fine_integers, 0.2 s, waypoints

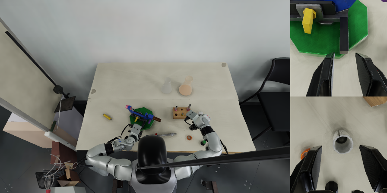R 282 -287 58, 16 12 -98, 62 -79 0, 49. L 265 73 54, 67 -37 -64, -47 -88 1, 27. Camera -96 17 1053, 53 1 -85, -3 -100 -3
28192,-28684,5809,-28969,-10014,-2889,4926,26550,7265,5432,25841,-6443,12036,2701

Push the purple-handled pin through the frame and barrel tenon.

28050,-29062,5768,-29043,-10010,-2916,4906,26511,7219,5400,25802,-6331,12050,2852
